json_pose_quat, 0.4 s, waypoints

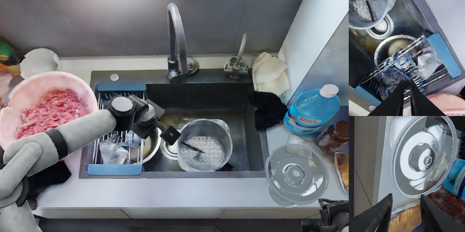R 194 -455 323, 56 13 -82, 79 19 58, 33. L 398 63 400, -2 3 -100, -81 58 3, 7. Camera 46 -44 1287, 41 3 -91, 2 -100 -2
{"right": {"position": [0.194, -0.455, 0.323], "rotation": [0.190, 0.591, 0.747, 0.237], "gripper": 0.033}, "left": {"position": [0.398, 0.063, 0.400], "rotation": [0.002, 0.456, -0.890, -0.015], "gripper": 0.007}}

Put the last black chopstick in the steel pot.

{"right": {"gripper": 0.034}, "left": {"position": [0.414, -0.096, 0.335], "rotation": [0.021, 0.506, -0.862, -0.022], "gripper": 0.000}}
